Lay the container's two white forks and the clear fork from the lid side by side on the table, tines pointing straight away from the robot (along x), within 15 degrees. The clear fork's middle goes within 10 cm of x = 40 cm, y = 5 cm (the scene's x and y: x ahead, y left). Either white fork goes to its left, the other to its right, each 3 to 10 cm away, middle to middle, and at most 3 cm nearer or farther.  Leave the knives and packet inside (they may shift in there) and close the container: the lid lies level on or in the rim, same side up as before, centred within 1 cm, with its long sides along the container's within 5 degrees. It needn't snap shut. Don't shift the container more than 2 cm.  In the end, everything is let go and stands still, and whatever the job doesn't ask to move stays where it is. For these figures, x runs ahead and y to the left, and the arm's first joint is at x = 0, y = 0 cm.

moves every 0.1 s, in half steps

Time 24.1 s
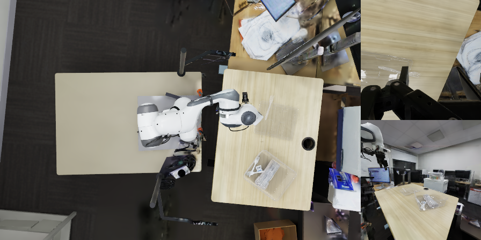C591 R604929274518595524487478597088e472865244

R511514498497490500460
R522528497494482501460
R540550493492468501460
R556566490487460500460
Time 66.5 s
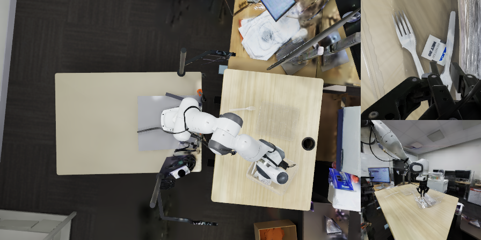C591 R648992173499600501581502441022e565867234

R522516484495504496500
R522514484
R522514484
R522514484
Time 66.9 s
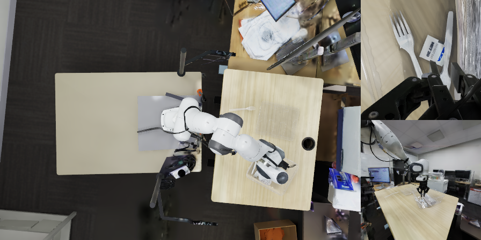C591 R649992172500600501580500440022e565868234

R518512486
R514510491
R508506496
R504500498
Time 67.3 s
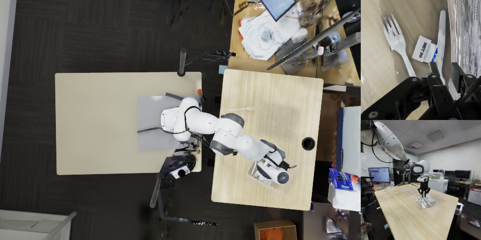C591 R651994171501600499580499440022e567869233

R502498501
R500496503
R498496503
R496498505
R496498505
R496498505
R496498505
R496498505
R496498505
R496498505
R496498502
R496498502
R496498502
R496498502
R496498502
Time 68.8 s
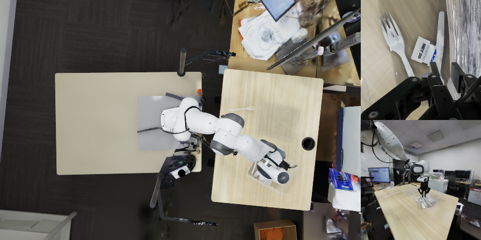C591 R651994171501600499580499440022e567870233

R496498502
hold
hold
hold
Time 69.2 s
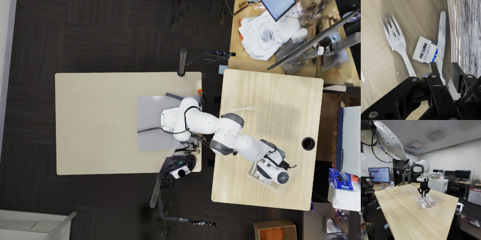C591 R651994171501600499580499440022e567869233

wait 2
R500510497
R500520497502498501500
R501530496
R502540494
R504546491
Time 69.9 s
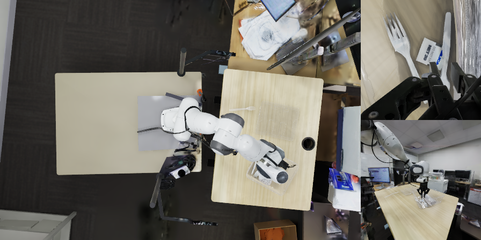C591 R650996172500600501579501439022e568870233

R507546488
R510538487
R511534486
R511532486
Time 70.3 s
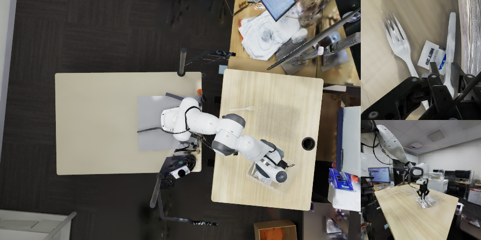C591 R649999172499600501579501439022e569871233

R511528486
R511528486
R511528486
R511526486
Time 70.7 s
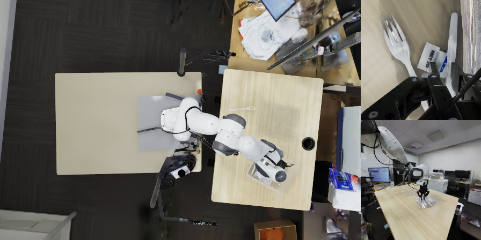C591 R649999173499600501579501439022e570872232

R511526486
R509522484
R509518484
R511516486
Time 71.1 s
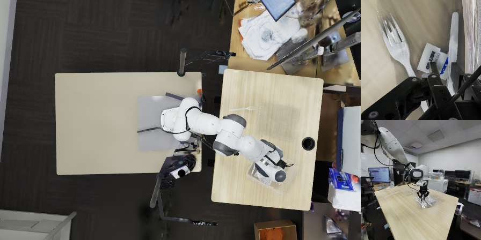C591 R649999172499600501579501439022e571873232

R511514486
R511514486
R510514487
R507512490
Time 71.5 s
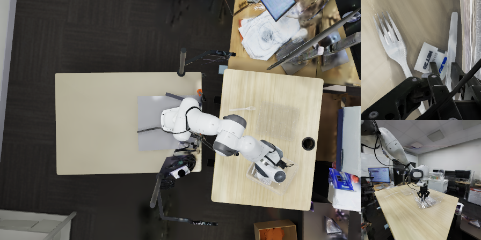C591 R650999171500600500580500440022e571873232

R506510492
R504510495
R502510497
R502510497
R502510497
R502500497
R502488497
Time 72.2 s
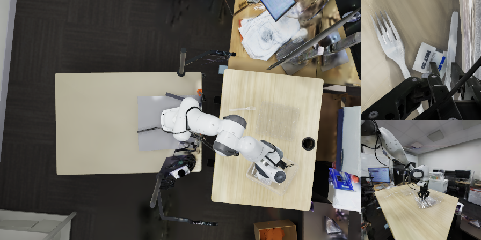C591 R650999171501600500580500440022e571873231

R504488495499500502506
R508490493499500502506
R509490492499500502510
R512492491499500502505
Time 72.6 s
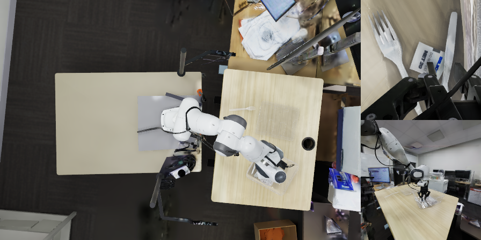C591 R651999170501600500580499441032e572874231

R512494494500500503505
R512494497
R517492511
R522490524
